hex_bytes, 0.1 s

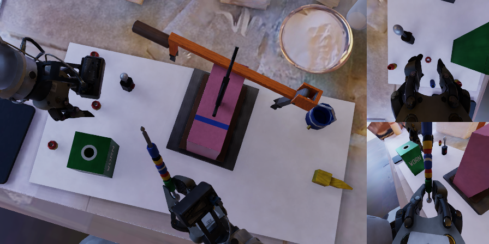R -24 791 38, -68 31 67, 73 19 65, 17. L -185 811 198, 55 83 -6, -10 -1 -100, 34. Camera 864, 0 98 20, 100 0 0

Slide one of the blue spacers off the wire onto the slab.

800800800800800800FFF84A81B7B97CD8047D7B78
